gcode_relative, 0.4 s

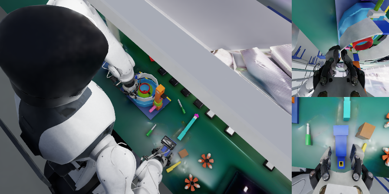R 189 -325 50, 59 7 -80, 12 -99 1, 64. L 280 -1 136, 0 -25 -97, 100 -1 1, 3. Camera 54 -318 1131, 24 25 -94, 71 -70 0

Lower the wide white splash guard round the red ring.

T1 G91 G1 X0.0 Y0.0 Z0.0 A0.0 B0.0 C0.0 S63.9
T2 G91 G1 X-0.5 Y0.1 Z-2.9 A0.0 B0.0 C0.0 S0.0
